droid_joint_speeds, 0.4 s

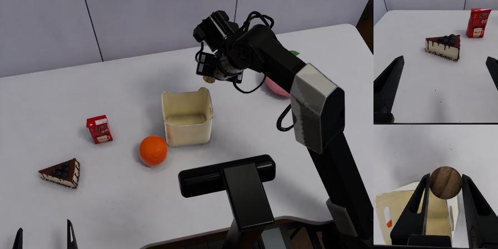R joints 34 131 -135 64 -8 49, 422 -77 150, 50 12 -86, -23 -94 -27, 30. L joints 0 0 -1 2 1 0, 124 333 108, 100 1 -5, 1 -100 0, 94. Camera -153 92 877, 52 -10 -85, -19 -98 0

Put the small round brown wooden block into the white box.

[0.15, 0.01, -0.03, -0.05, 0.23, -0.13, 0.79, 0.00, 0.00, 0.00, 0.00, 0.00, 0.00, 0.00]
